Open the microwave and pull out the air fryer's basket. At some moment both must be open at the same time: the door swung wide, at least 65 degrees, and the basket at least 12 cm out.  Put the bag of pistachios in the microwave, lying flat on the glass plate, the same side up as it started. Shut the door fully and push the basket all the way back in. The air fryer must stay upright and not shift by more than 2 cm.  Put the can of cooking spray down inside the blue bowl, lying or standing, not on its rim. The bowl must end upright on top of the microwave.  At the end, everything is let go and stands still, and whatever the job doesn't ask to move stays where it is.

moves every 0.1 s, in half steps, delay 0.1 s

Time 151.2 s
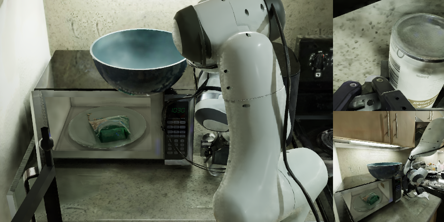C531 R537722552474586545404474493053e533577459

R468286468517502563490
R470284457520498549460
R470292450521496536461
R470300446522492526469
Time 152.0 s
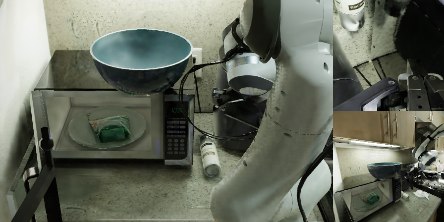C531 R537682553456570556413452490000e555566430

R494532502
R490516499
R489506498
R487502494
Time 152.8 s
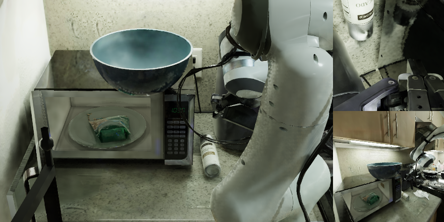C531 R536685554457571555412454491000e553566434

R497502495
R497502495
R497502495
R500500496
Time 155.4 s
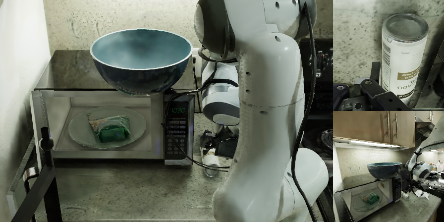C531 R537715543474586543404473495069e539572452

hold
hold
hold
hold
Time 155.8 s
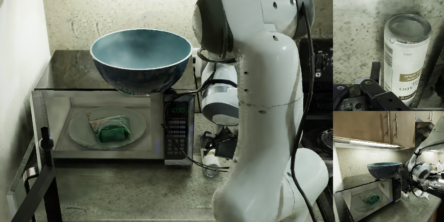C531 R537716544474586543404473495069e538572452

hold
hold
hold
hold
R497496499
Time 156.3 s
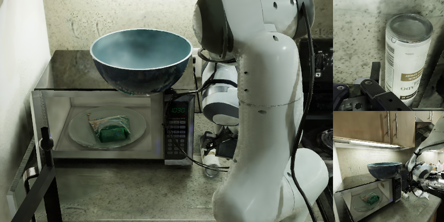C531 R538716544474586543404473495069e538572452

R497496499
R497496499
R497496499
R497496499
R497496499
R497498499
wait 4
R495522510498500501500
R491542523497500502500
R488562536
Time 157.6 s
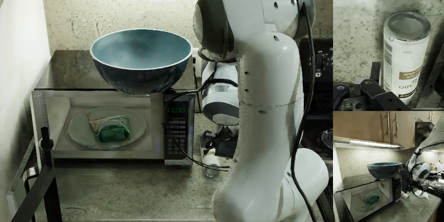C531 R537716544473586544404472495069e537573454

R488578548494500499500
R491578549
R493570545
R496560541
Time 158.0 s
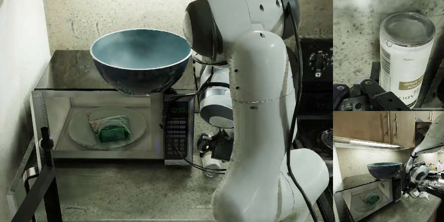C531 R534723549472586542404471496069e533577460

R498550537
R500536529
R501528521
R501520513500500500460
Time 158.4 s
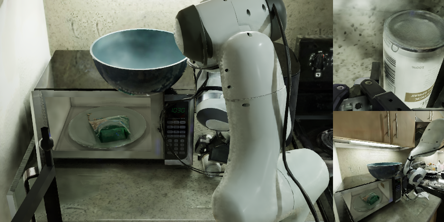C531 R534727552473587542404472496069e530581465

R502516511500500500460
R501514509500500500460
R502516506500500500460
R502514506499500498460
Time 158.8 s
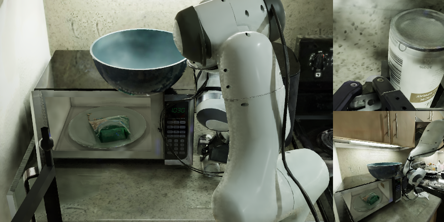C531 R534727553473586542404472496052e530581466

R500514504499500498460
R503498501499500498460
R503482498
R503458493
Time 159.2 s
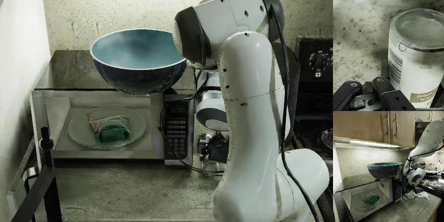C531 R534727554473586542404472496052e530581466

R503434491
R506414487
R506402480
R504420476
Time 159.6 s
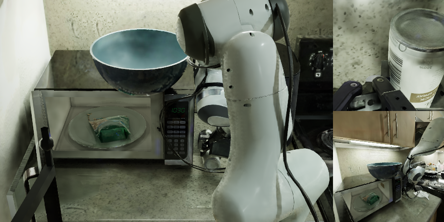C531 R535721554473587542404473495052e532578462

R501444476
R499468477
R501482480
R502488484
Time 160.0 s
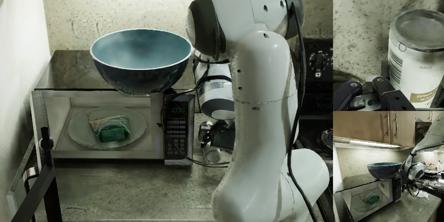C531 R534715553472586543404472495052e535575457

R503488486
R501486490
R498488494
R498490497
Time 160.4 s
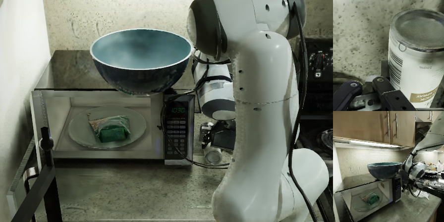C531 R535715552473587542404472496052e536574456

R499496498
hold
hold
R501504502
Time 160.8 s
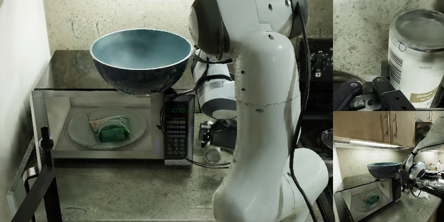C531 R535713551473587542404472497052e537573454

R501504502
R501504502
R501504502
R501504502
R501504502
R501504502
R501504502
R501504502
R501502502
R500502504
hold
R500500504
R500500504
R499498506
R499498506
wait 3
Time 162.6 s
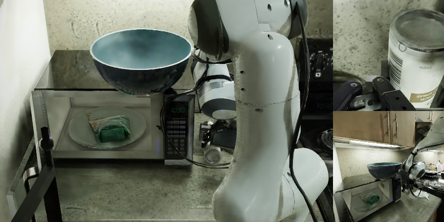C531 R535714552473587542404472496052e536573455

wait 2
R500472496500496512490
R499442491502492525490
R497394488506492534490
R497354481507494541490
